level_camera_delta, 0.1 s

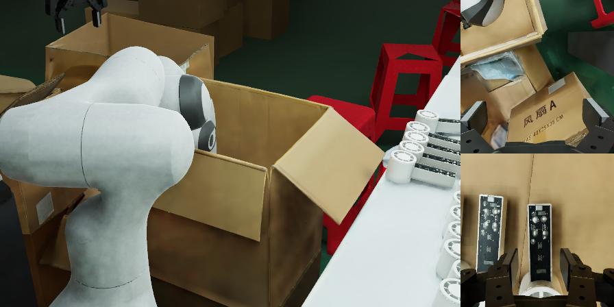R -79 900 1366, 2 100 3, -92 0 39, 38. L -357 370 1307, -2 100 0, -73 -1 -69, 85. Camera 688, 0 48 88, 100 0 0

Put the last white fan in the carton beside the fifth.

R517435483499498500499 L500500500500500500501
